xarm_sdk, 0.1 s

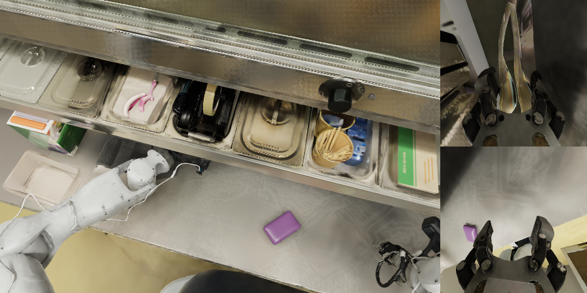R 338 -368 97, 32 -2 -95, -57 -80 -17, 83. L 596 216 57, 90 -38 -20, -14 16 -98, 67. Camera 182 27 864, 41 11 -91, 26 -97 0
right.set_servo_cartesian([338.0, -367.9, 96.6, -169.6, -15.5, -38.1])
right.set_gripper_position(590)
left.set_servo_cartesian([596.5, 215.5, 56.8, -101.3, 5.3, -113.7])
left.set_gripper_position(476)

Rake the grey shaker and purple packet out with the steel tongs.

right.set_servo_cartesian([337.8, -367.8, 96.5, -169.6, -15.5, -38.1])
right.set_gripper_position(596)
left.set_servo_cartesian([605.9, 246.0, 56.8, -101.3, 5.2, -110.3])
left.set_gripper_position(201)
